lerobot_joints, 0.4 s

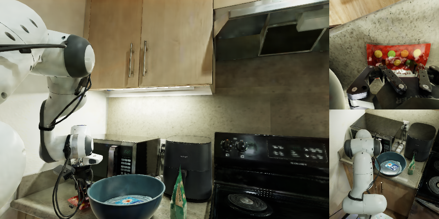R joints 27 35 4 -110 -15 148 61, 556 320 15, 11 -5 -99, 30 95 -1, 57. Camera -25 -293 387, 93 37 8, 37 -93 4
{"j1.pos": 27.3, "j2.pos": 35.2, "j3.pos": 3.8, "j4.pos": -109.7, "j5.pos": -14.5, "j6.pos": 148.3, "j7.pos": 61.1, "grip.pos": 64}

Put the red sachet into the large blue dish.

{"j1.pos": 28.0, "j2.pos": 35.7, "j3.pos": 2.9, "j4.pos": -109.7, "j5.pos": -15.6, "j6.pos": 150.0, "j7.pos": 61.6, "grip.pos": 19}
